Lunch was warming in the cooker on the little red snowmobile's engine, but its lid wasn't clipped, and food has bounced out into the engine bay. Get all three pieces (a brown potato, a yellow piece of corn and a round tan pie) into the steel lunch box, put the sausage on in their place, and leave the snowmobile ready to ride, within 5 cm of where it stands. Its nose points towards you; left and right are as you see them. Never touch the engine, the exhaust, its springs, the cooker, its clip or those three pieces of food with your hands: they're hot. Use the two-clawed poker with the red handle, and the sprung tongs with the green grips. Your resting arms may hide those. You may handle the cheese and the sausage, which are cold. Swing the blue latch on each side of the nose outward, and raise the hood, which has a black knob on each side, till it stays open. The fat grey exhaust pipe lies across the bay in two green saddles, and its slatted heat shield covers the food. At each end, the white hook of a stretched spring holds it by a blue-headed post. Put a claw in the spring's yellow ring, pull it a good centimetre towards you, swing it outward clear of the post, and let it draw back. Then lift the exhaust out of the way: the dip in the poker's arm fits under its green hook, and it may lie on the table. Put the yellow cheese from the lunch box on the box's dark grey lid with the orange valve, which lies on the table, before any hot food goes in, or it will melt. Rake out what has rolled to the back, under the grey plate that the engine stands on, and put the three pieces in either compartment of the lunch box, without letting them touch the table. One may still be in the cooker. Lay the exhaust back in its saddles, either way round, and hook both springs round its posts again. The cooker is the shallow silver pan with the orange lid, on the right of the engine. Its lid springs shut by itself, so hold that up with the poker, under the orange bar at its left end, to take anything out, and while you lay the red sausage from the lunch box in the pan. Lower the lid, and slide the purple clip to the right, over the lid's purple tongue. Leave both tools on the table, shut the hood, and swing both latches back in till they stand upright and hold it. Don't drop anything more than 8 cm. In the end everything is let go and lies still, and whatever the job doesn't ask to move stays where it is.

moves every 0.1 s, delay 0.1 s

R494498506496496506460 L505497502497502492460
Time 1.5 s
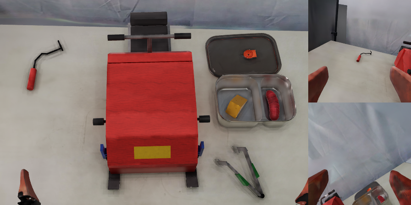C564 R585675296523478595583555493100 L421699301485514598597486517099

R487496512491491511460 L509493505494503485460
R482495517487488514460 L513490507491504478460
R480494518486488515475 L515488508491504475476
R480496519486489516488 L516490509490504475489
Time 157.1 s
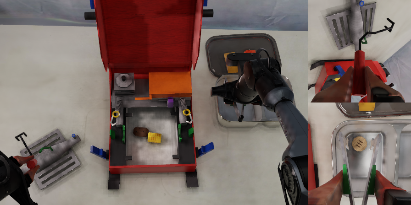C564 R555728362500597523600500498044 L431715314527573563448456573018

R479455484508482498500
R472470478503478497500
R471481476500475496500
R471484476500474496500
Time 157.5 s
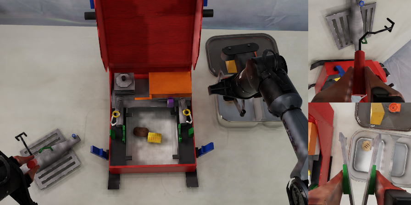C564 R549714359497595531599498516044 L431715314527573563448456573018

R471481480502474496500
R470479483503474496500
R470481483503474496500
R470483482502475497500
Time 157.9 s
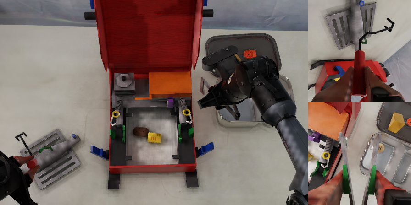C564 R540709353492595531590493543044 L431715314527573563448456573018

R470488480502474497500
R472492479501474496500
R472495479501474496500
R472498479501474496500
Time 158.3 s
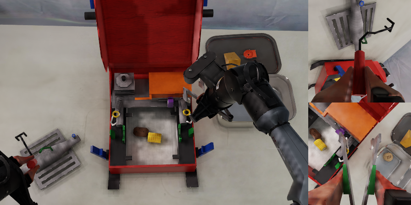C564 R532705347486594531574489566044 L431715314527573563448456573018

R471500480502475496500
R470500482503475497500
R470505482502475497500
R470509483502474496500
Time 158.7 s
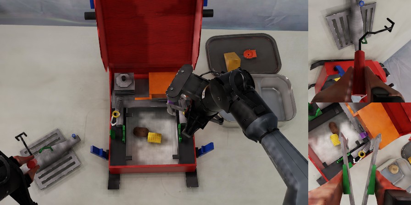C564 R523706342482594528553485584044 L431715314527573563448456573018

R472512484503475494500
R474514484504476493500
R476523486504481491500
R481528488505486489500
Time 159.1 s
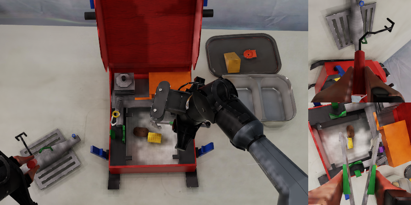C564 R515709336479594526528480594044 L431715314527573563448456573018

R486528491505491490500
R491526495505496491500
R494522497504500492500
R497519499504502493500
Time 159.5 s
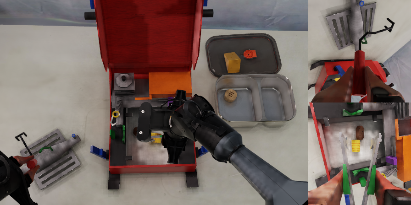C564 R510717333486595529514473595044 L431715314527573563448456573018

R498514499503501495500
R498512500502501496500
R498511500502501497500
R498512499502501496500
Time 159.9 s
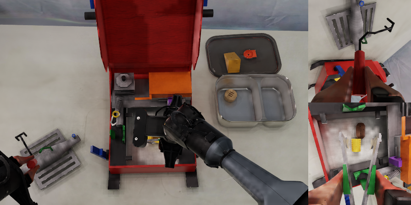C564 R510721333491594532514470594044 L431715314527573563448456573018

R498511499502501496500
R498509499501501497500
R499506499
R500501500
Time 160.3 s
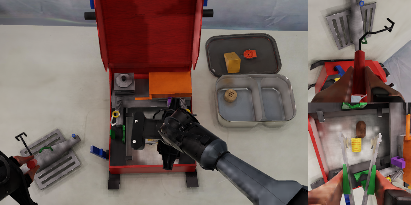C564 R509723332494594533514468594044 L431715314527573563448456573018

R501498502501501499500
R501498502
R501499502
R501499501
R501499501
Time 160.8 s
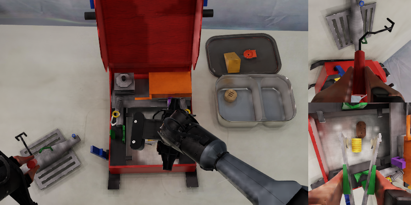C564 R509723332494594533514468594044 L431715314527573563448456573018

hold
R501499501
R501499501
hold
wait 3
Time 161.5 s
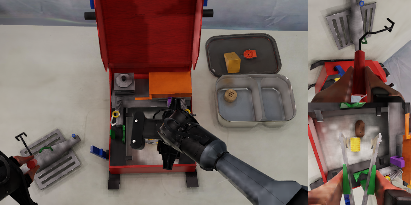C564 R510723333495594534515467593044 L431715314527573563448456573018

hold
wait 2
R499503502501498500500
R499507504501495500500
R497518502501496501500
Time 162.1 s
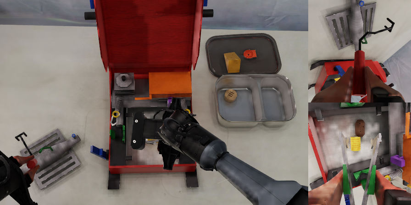C564 R510723333495594534515467593044 L431715314527573563448456573018

R495529499500496501500
R498533497
R499530498
R500519499
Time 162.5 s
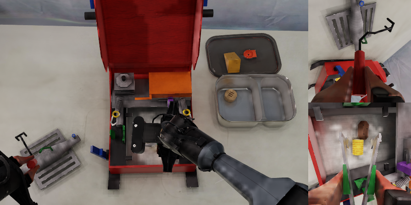C564 R509730333493594534512467594044 L431715314527573563448456573018

R500510499
R500506499
R501505499
R501505499
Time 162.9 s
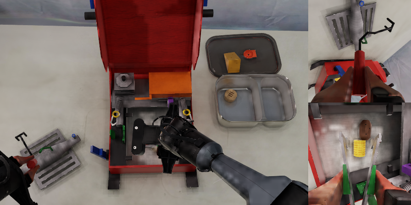C564 R509732333493594535512466593044 L431715314527573563448456573018

R501505498
R501505498500500500494
R501505498500500500494
R501505498500500500489
R500505499499500500489
R500505499499500500489
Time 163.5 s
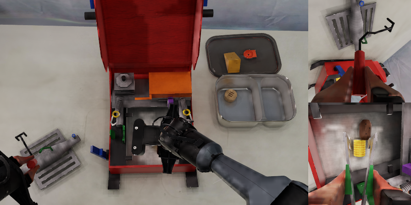C564 R509732333493594535512466593035 L431715314527573563448456573018

R500504499499499500489
R500504498499499500489
R500504498500499500494
R500504498499500500494
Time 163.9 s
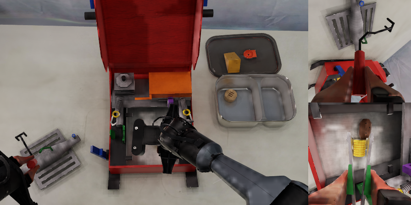C564 R509732333493594535512466593031 L431715314527573563448456573018

R498493498500499501494
R496482498500499502505
R499472500
R501464502499500503500
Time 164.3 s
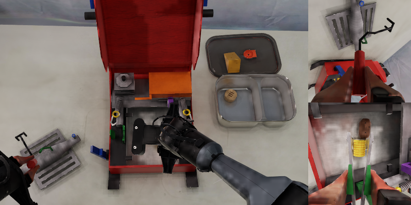C564 R509731333493594535512466593032 L431715314527573563448456573018

R503462502497499507500
R506462503494498510500
R507468503493497511500
R505472502493496511500
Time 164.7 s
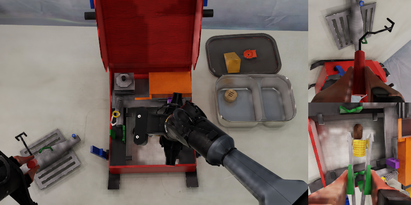C564 R510719334487594531513470595032 L431715314527573563448456573018

R503478501494496510500
R502481501495497509500
R500487500497498506500
R500491500499499504500
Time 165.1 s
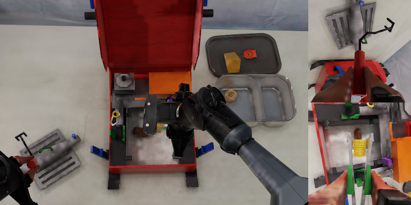C564 R511713335477594525513478597032 L431715314527573563448456573018

R500497500
R500500500500500501500
hold
hold
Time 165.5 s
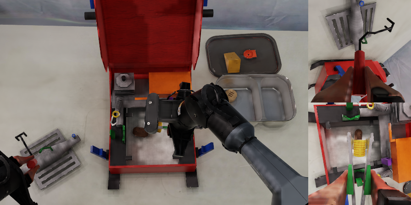C564 R511712335476594524513479597032 L431715314527573563448456573018

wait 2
R504480501501501506500
R509460501501502510500
R519469505500510509500
R526487508499518506500
R529503510497522503500
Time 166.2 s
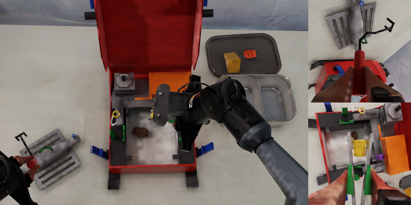C564 R515704336471592527520479596032 L431715314527573563448456573018

R530510510496524503500
R531510511497524502500
R531508512498524502500
R531507512498524502500
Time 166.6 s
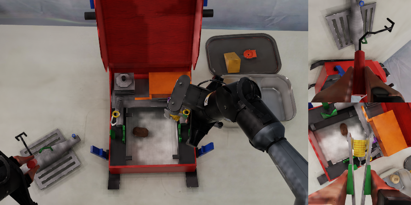C564 R523706339475592529544484588032 L431715314527573563448456573018

R531507512498524502500
R531510511497524502500
R531513511496524502500
R531513511496524502500
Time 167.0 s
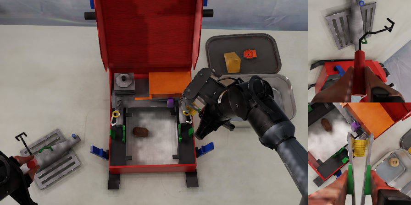C564 R534709342482593532569489572032 L431715314527573563448456573018

R531513511496524501500
R531513511496524501500
R531514511496524501500
R531512511496524501500
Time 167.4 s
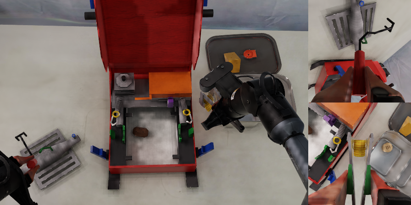C564 R542711345487594532583492555032 L431715314527573563448456573018

R531509512496524501500
R531509512496524501500
R532509512497524502500
R532511511496524502500
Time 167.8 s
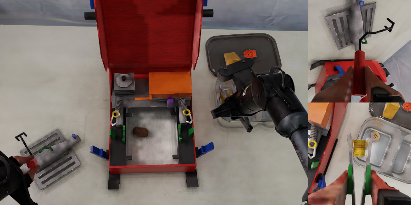C564 R551714349494595531595496531032 L431715314527573563448456573018

R532512511496524501500
R527521512494520500500
R523528511492517500500
R514536509490510500500
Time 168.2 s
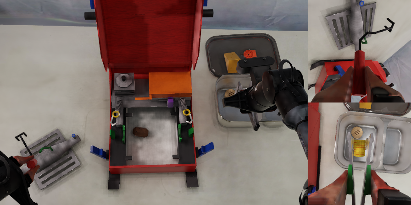C564 R560719352499596527600499507032 L431715314527573563448456573018

R506539506490505501500
R502535503493502501500
R501529500496501500500
R500517501
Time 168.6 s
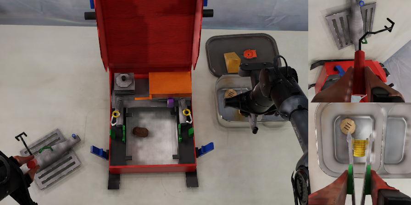C564 R562730354501598517600499500032 L431715314527573563448456573018

R500510500
R500507499
R500506499
R500506498499500501514
